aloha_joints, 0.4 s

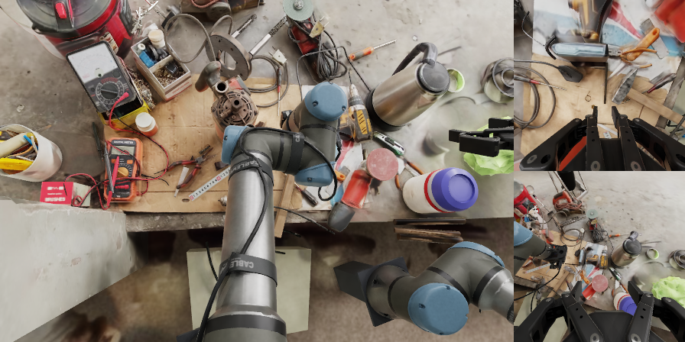R joints -72 -55 -111 -79 83 15, 377 -332 419, 46 -1 -89, 1 -100 2, 88. L joints -112 -113 -99 -57 92 69, 507 -75 92, 1 0 -100, -100 4 -1, 31. Camera 337 185 908, 13 -19 -97, -28 -95 14
[-1.959, -1.978, -1.725, -0.999, 1.600, 1.212, 0.35, -1.262, -0.960, -1.941, -1.375, 1.442, 0.256, 1.00]

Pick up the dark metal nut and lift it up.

[-1.991, -1.965, -1.818, -0.911, 1.704, 1.385, 0.35, -1.262, -0.960, -1.941, -1.375, 1.442, 0.256, 1.00]
